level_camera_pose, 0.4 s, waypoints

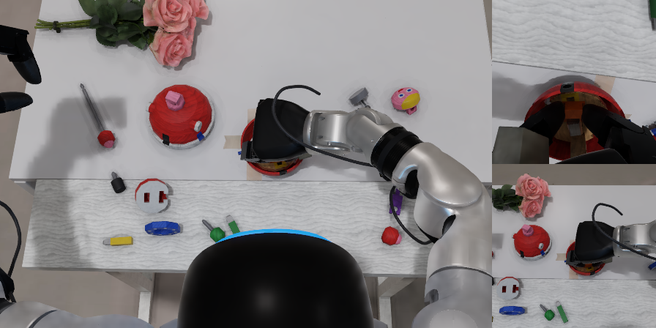R -1 800 315, -2 99 11, -99 -1 -11, 15, tips -8 66 125, -12 89 122, -48 36 55. L -276 537 297, 61 79 -3, 36 -24 90, 13, tips 16 75 122, 16 94 127, 51 47 52. Camera 845, -6 93 35, 100 6 0
R500700329498599511401499489015t500500500i500500500m500500500 L431634324561579497536476590013t500500500i500500500m500500500

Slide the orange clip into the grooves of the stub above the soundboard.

R500700329497599511402499482000 L431634324561579497536476590015t500501500i500499500
